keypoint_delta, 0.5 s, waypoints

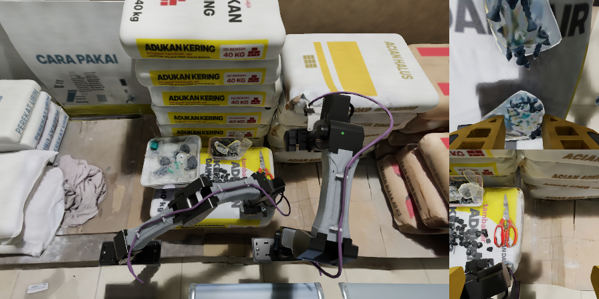R 263 654 392, 0 88 47, 100 -2 3, 93. L 119 1015 286, -7 100 -1, 9 -1 -100, 23. Camera 1036, 2 88 48, 100 -2 0

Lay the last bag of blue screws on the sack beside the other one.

R500500500500500500500500500 L498506498500500483498501514
